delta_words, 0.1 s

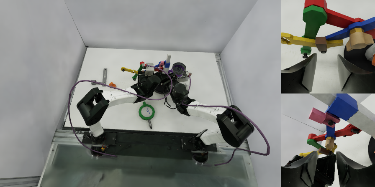R 118 712 503, -28 2 96, 51 85 13, 38. L 24 763 528, -7 29 95, 100 6 5, 40. Camera 930, 0 88 47, 100 0 0

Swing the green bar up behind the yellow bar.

R right 6 down 3 away 2 tipnear 1 cw 2 open 1 L left 4 up 26 near 13 tipaway 3 ccw 2 tipright 3 open 1
